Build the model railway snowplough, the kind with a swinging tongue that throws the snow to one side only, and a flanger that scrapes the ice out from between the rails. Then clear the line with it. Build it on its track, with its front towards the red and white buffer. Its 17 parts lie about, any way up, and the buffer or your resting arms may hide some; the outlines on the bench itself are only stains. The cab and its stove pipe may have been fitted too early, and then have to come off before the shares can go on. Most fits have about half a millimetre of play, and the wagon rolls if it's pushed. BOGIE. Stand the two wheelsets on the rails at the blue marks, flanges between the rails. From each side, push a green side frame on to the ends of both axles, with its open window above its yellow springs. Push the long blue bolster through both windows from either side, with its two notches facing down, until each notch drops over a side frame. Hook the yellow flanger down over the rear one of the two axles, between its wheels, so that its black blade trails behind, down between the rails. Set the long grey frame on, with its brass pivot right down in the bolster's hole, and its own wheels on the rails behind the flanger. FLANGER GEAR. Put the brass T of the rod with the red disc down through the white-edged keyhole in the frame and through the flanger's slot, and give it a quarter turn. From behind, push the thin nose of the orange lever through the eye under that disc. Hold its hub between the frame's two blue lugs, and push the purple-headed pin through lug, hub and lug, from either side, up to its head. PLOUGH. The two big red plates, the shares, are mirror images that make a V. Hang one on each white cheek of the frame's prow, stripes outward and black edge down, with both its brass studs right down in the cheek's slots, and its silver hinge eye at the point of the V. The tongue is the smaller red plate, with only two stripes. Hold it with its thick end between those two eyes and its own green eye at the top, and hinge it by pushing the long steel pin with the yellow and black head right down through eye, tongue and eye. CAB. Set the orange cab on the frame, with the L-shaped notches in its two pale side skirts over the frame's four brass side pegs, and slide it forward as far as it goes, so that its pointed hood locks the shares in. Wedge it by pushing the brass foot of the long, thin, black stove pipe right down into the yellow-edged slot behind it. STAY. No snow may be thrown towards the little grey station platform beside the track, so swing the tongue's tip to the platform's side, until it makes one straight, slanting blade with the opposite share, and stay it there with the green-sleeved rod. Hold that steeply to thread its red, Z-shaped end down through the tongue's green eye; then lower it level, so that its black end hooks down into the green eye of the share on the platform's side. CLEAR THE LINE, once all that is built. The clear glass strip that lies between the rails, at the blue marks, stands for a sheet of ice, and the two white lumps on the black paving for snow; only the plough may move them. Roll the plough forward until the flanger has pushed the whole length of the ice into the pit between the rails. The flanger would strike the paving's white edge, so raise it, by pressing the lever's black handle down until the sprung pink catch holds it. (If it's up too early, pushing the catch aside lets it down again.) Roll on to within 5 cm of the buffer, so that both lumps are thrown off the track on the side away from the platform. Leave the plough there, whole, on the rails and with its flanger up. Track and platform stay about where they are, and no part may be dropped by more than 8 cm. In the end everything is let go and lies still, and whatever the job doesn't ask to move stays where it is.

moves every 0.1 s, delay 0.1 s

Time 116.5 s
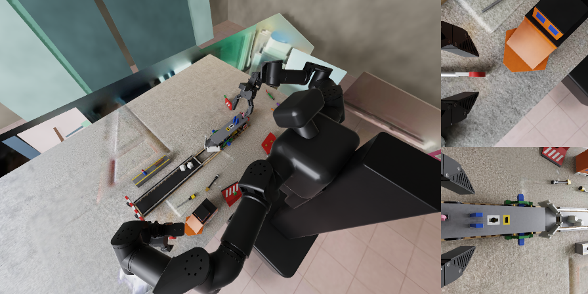C559 R526712438465587465429500571089e633656451 L440734264506600502505501400058e489634238

L500518500499500500481
L500525502499500500493
L501522501
L502518501
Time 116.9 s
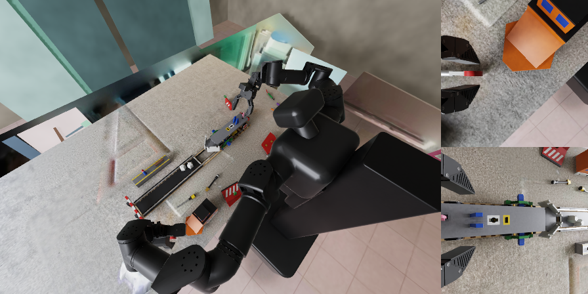C559 R526712438465587465429500571089e633656451 L439741264506600500505500400036e488635239

L501514499
L501511499
L500506500
L501502501
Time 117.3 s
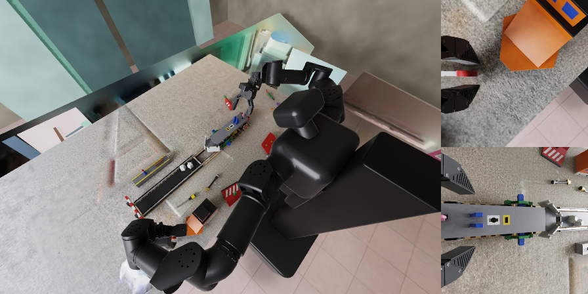C559 R526712438465587465429500571089e633656451 L440746264506600500505500400036e486637240

L500501500
hold
L500501500500500500464
L501501501500500500464
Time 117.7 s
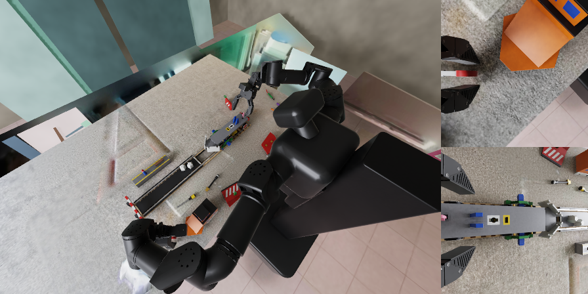C559 R526712438465587465429500571089e633656451 L440747264506600500506500400031e486637240

L500501501500500500475
L500500500500500500491
L500500500500500500491
L500500500500500500491
R503496503 L500494500
R505491506500501500500 L500488500
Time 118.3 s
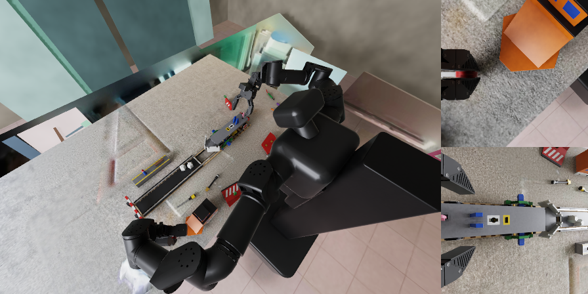C559 R526712439465587465429500571089e634656451 L440747264506600500505500400010e486637240

R514488518500506501500 L501474505501499500491
R522488528501510501500 L503464511502498499491
R527493535501512500500 L510459529505494497491
R527496534500511500500 L518458545508490495491
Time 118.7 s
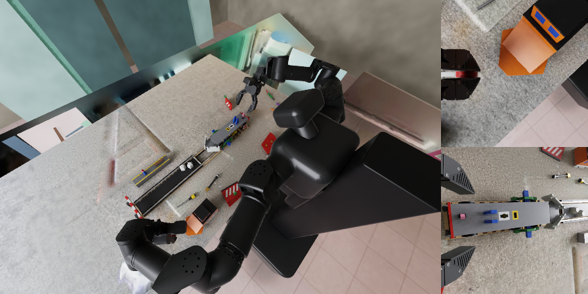C559 R533708447462587469436500577089e641652450 L442736268509600502509502400010e489634238

R519498525500508500500 L523464552508490495491
R512500516500506500500 L526468555508490496491e512479495
R505500506 L529471560508492496491e510479497
R502500502 L529474559508493497491
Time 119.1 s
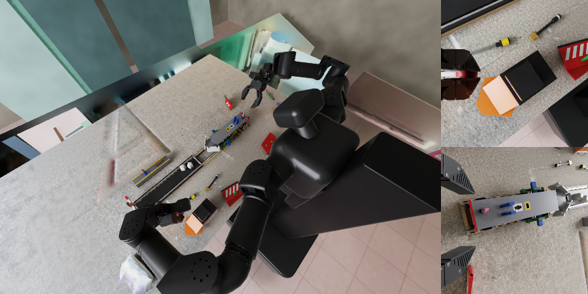C559 R540707456458587473445500583089e648648448 L452721290515597517526513404010e494628235

Re498505500 L530476561508495497491
Re498505500 L530476561509496498491
R499501498 L530476563509498498491
R499500498 L530476563509499497491e491499506
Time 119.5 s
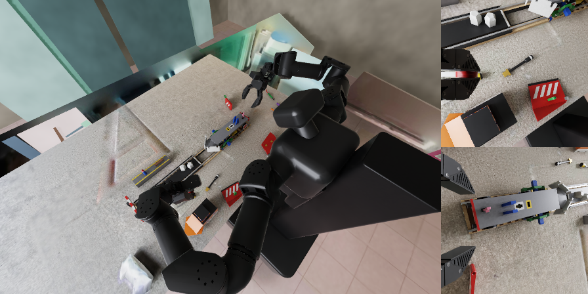C559 R541707457458587473446500584089e649648448 L464712316517594530536522409010e495625235

R499499499 L530477564510501496491e483503511
L530480562509503495491
L530480563510504493491
L530479564511504492491
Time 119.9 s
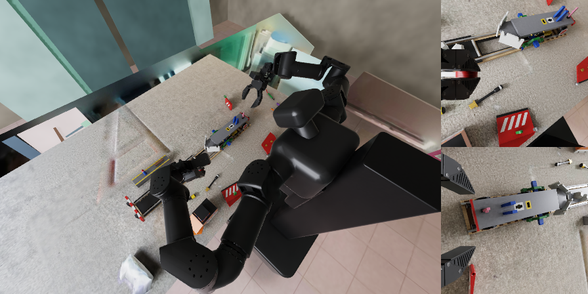C559 R540707456458587473445500584089e649648448 L477703342525587542537531413010e487629240

L529479564511504490491
L530479564511505487491
L527481564511504484491
L526481565511503481491
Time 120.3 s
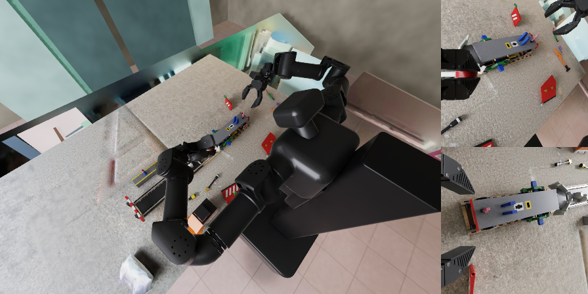C559 R540707456458587473445500584089e649649448 L491695369543574552538538416010e475643253

L527483565509502478491
L527485564508501476491e488553554
L527488564507499473491e498557554
L527488564506497470491
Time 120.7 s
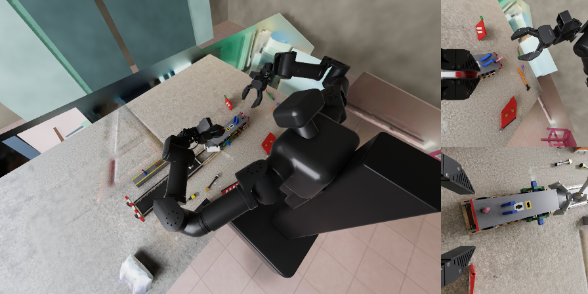C559 R540707456458587473445500584089e649649448 L503688396565547559548534419010e467662275

L525493564504494468491
L525497562502493467491
L521507549500493473491
L516513539499494478491e529539529
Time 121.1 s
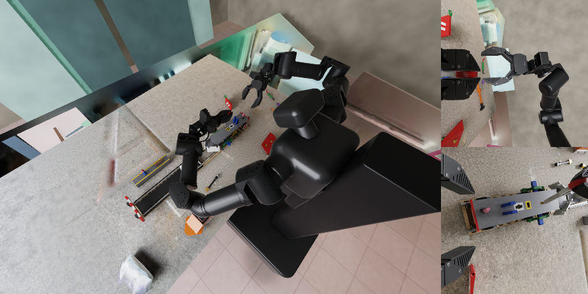C559 R540707456458587473445500584089e649649448 L515685422574511567566512426010e472681295

L508515522499496487491e523528517
L503514510499498494491
L496505504
hold
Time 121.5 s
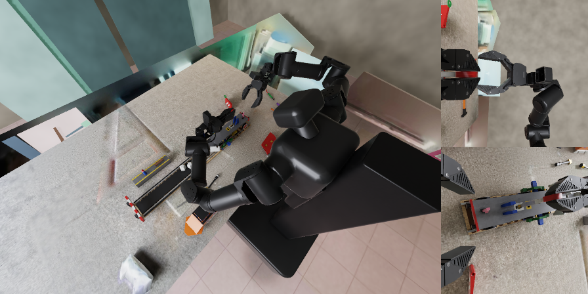C559 R540707456458587473445500584089e649649448 L518691431571500570570499429010e480691302

L499498500
L499498500
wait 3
L500502500
L500504499501499500491
L500507499
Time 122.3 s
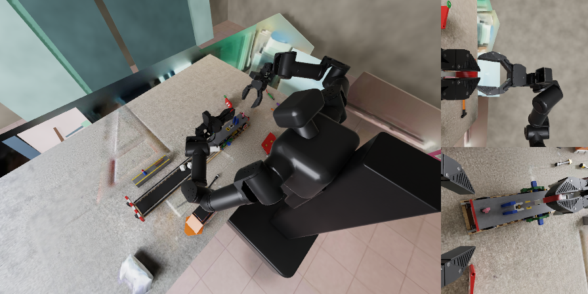C559 R540707456458587473445500584089e649649448 L518691431571500570570500429010e480691302

L500510500
L500509500
L501510499
L501510500
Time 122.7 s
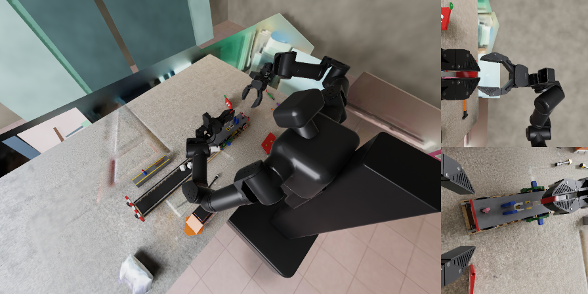C559 R540707456458587473445500584089e649649448 L518693431570499571571500430010e481692302

L501511500
L501513500
L500516500
L500515499
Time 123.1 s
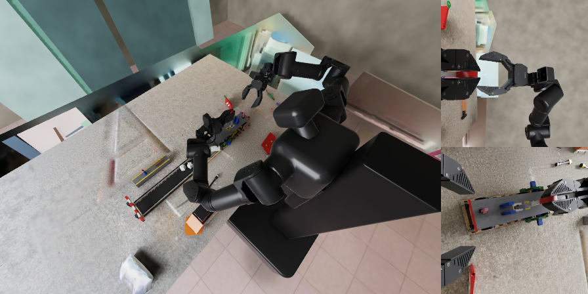C559 R540707456458587473445500584089e649649448 L518693431571497570570501429010e482693303

L499515499497499500491
L498512500497499500491
L499504500
L500503500
